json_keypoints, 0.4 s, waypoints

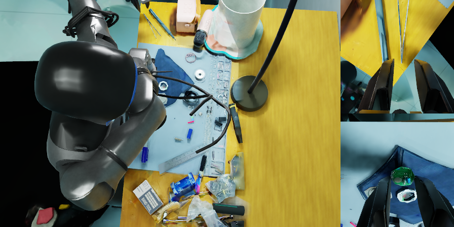R 84 174 27, 8 -1 -100, 4 100 -1, 25. L 45 417 50, 20 -29 -94, -82 -57 0, 22. Camera 165 -155 915, -2 27 -96, 100 6 0
{"right": {"points": [74.7, 175.7, 146.7, 83.2, 151.4, 27.3, 84.8, 196.6, 26.8]}, "left": {"points": [21.7, 452.2, 161.9, 28.0, 405.1, 49.7, 62.8, 429.1, 49.5]}}

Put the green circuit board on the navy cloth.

{"right": {"points": [76.9, 175.8, 141.5, 85.6, 144.0, 22.2, 87.8, 204.2, 21.6]}, "left": {"points": [21.8, 452.3, 161.8, 27.9, 404.8, 49.8, 63.3, 429.2, 49.6]}}
